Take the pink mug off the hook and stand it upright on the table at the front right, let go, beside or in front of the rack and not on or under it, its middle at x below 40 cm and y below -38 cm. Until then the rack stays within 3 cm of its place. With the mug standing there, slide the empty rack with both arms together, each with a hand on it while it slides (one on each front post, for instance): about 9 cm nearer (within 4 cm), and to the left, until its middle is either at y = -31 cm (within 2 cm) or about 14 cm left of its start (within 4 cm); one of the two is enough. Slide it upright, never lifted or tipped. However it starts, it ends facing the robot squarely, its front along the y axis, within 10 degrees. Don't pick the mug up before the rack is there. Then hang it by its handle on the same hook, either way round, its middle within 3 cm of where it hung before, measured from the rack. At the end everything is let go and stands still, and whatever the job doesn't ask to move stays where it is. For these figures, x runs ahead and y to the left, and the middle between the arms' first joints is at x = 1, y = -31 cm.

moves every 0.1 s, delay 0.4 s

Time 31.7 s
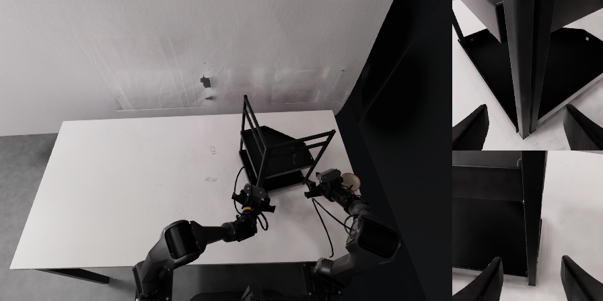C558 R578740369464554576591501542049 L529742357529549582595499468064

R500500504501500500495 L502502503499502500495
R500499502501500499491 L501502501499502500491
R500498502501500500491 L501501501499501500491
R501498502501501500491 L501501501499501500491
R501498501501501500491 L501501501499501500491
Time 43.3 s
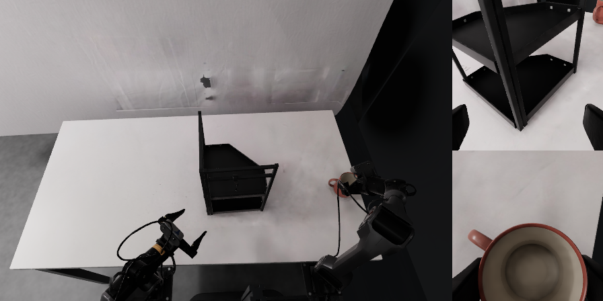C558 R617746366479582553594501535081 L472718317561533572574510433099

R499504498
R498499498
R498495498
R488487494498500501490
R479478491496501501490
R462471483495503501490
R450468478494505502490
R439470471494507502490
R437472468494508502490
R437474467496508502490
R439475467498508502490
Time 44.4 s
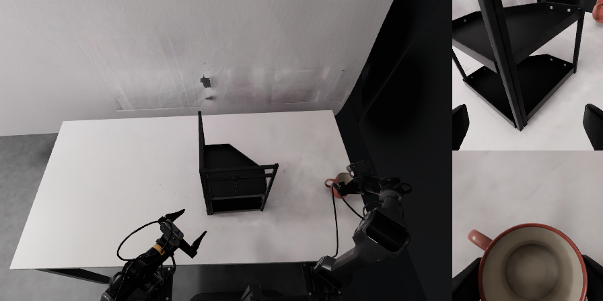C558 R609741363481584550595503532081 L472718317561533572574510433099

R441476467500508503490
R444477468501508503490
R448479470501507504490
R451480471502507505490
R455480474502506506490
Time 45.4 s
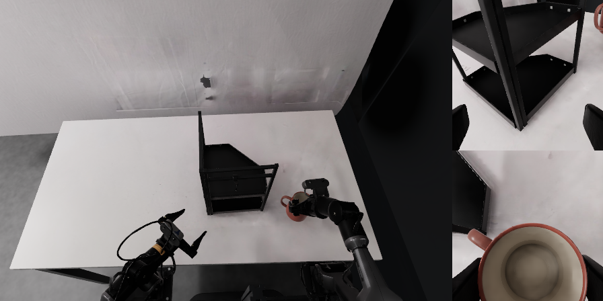C558 R559724336477586546597516517081 L472718317561533572574510433099

R461474491508506519490
R458471494509505523490
R456469496510503528490
R454467497510502531490
R455466499510500534490
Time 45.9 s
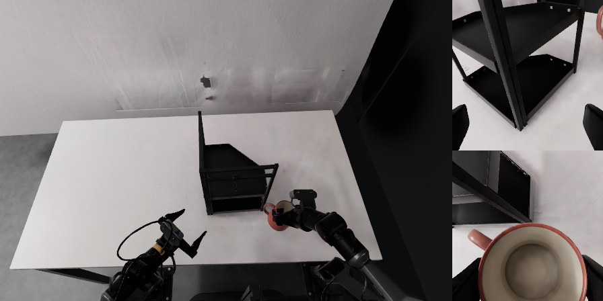C558 R543719326468582548595530512081 L472718317561533572574510433099

R456464500509498536490
R459463503508497537490
R460461504508496537490
R466462506507496535490
R472463507506497533490
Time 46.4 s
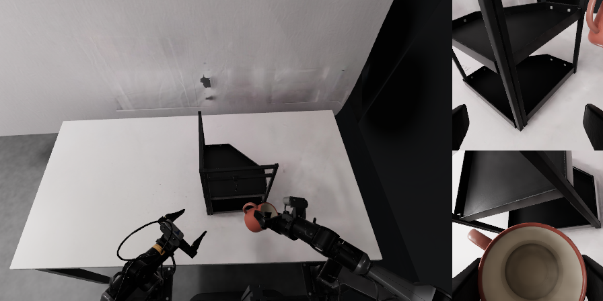C558 R525711322442561554578562512081 L472718317561533572574510433099

R482469508504499526490
R489473507503500520490
R495480506503501512490
R498485505503501507490
R500487504503501504490
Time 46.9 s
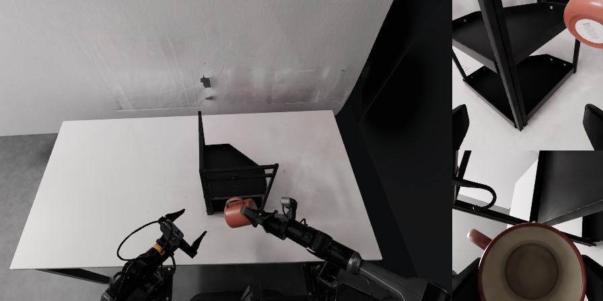C558 R513700322419527553542588520081 L472718317561533572574510433099

R500489503503500503490
R500489503502501503490
R500489503502501503490
R500490502503500502490
R499491501
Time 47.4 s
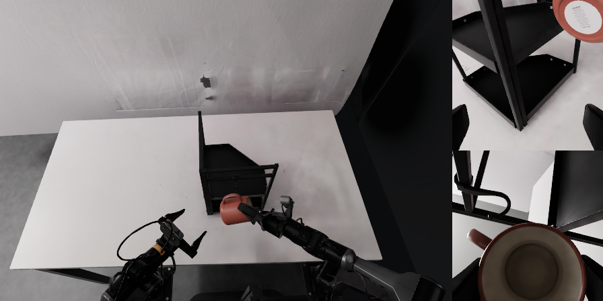C558 R511698323417518553533593519081 L472718317561533572574510433099

R499492501
R499494500
R500496500
hold
hold
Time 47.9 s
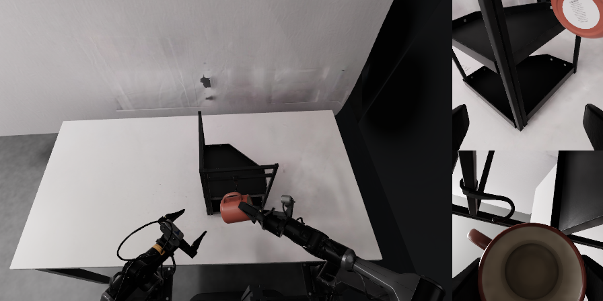C558 R511697324417516553531593520081 L472718317561533572574510433099

hold
R502500501
R504500503
R507502506
R508503508
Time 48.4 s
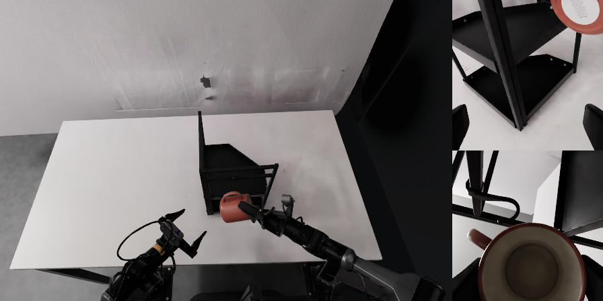C558 R511696324417515553530593521081 L472718317561533572574510433099

R506506510
R504509510
R502512511
R501513511
R499515509
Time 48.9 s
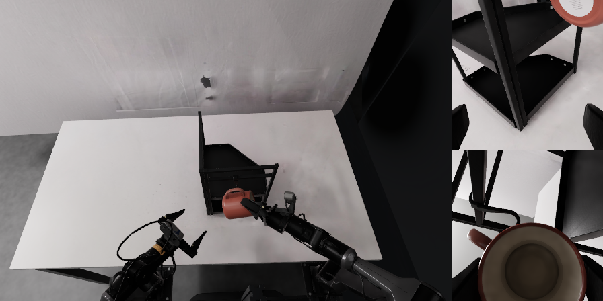C558 R513695327417514554530593522081 L472718317561533572574510433099

R498515506
R498516503
R499517503
R499517502
R499515501
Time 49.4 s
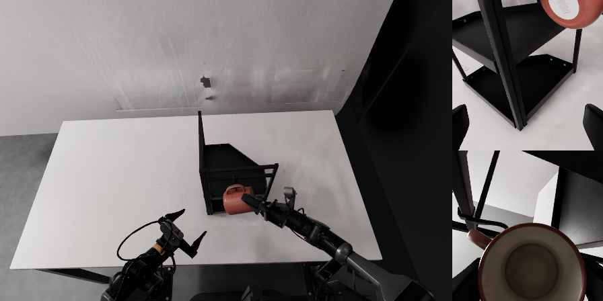C558 R513697331416514553529593523081 L472718317561533572574510433099

R500512500
R500510499
R500509499
R500509499497500499490
R500509499497500499490
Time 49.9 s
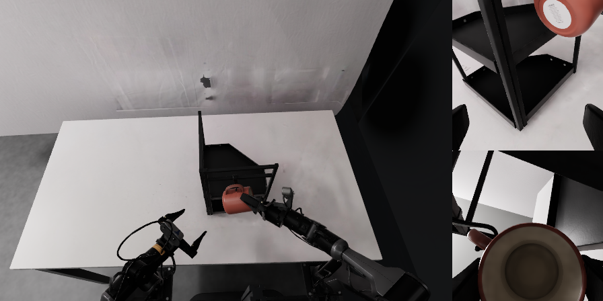C558 R512700332417513554529593523081 L472718317561533572574510433099

R500508499
R500505499
R500502500
hold
hold
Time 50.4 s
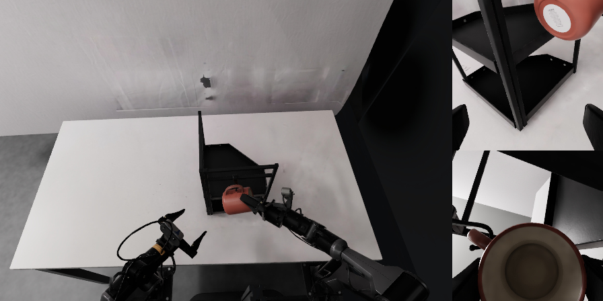C558 R512702332417514553530593522081 L472718317561533572574510433099

R500501500500500500520
R500501500500500500520
R500501500500500500515
R501503500
R501505500
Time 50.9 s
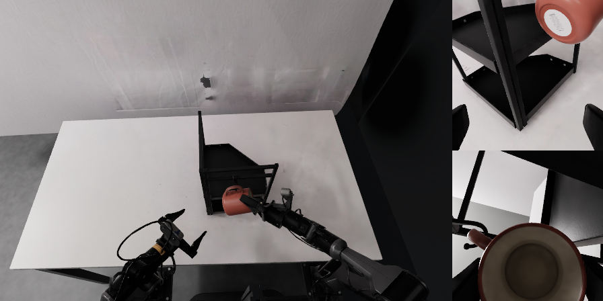C558 R512703332417515553530593521083 L472718317561533572574510433099

R501506500
R502506500
R503505500
R508503500
R513501499
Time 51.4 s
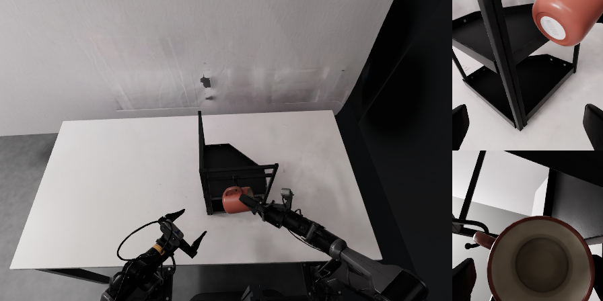C558 R512703332416515553529593520099 L472718317561533572574510433099

R521499496502500499500
R528496492504500499500
R535495486508501499500
R538496482511501499500
R534499478513502498500
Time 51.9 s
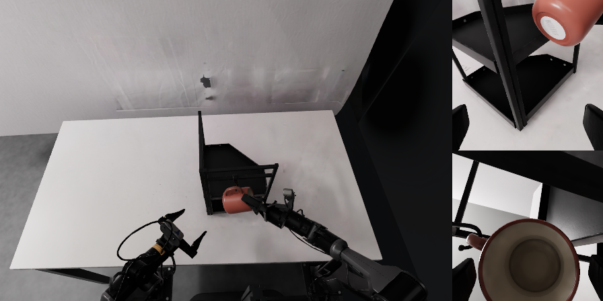C558 R515704332417515554529594520099 L472718317561533572574510433099

R529502476513502498500
R519503480510502497500
R512503485507501498500
R505502491504501498500
R503502496
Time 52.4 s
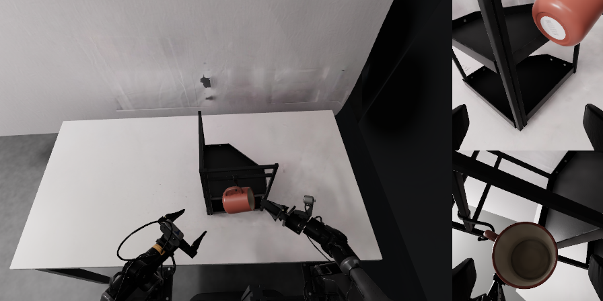C558 R530702328419507558529591530099 L472718317561533572574510433099

R501502499
R501503500
R501503500
R501503500
R501502500
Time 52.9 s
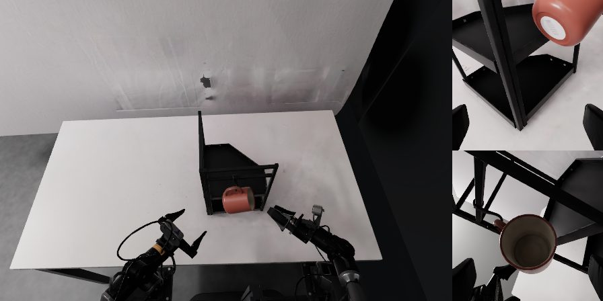C558 R534701323420502560530588538099 L472718317561533572574510433099

R501502500
R501502501
R501502501
hold
hold
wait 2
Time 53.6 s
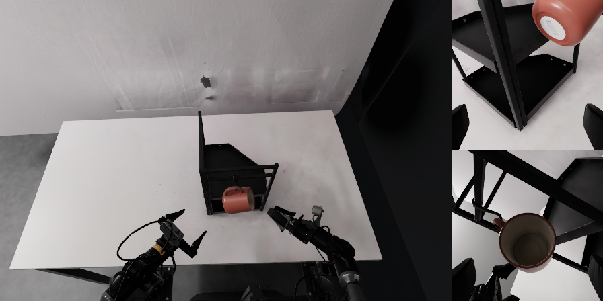C558 R534702322420502560531587538099 L472718317561533572574510433099

hold
hold
hold
hold
hold
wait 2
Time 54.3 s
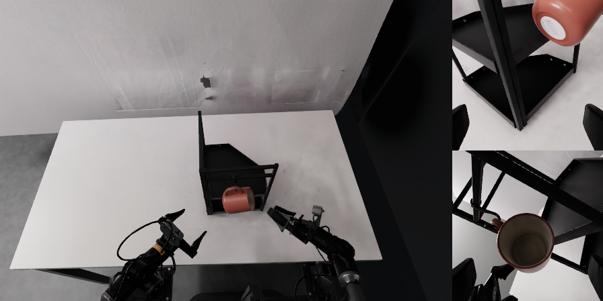C558 R534702322420503560532587538099 L472718317561533572574510433099

hold
hold
hold
hold
hold
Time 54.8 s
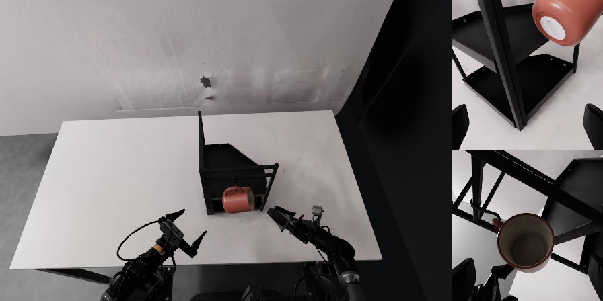C558 R534702322420503560532587538099 L472718317561533572574510433099

done
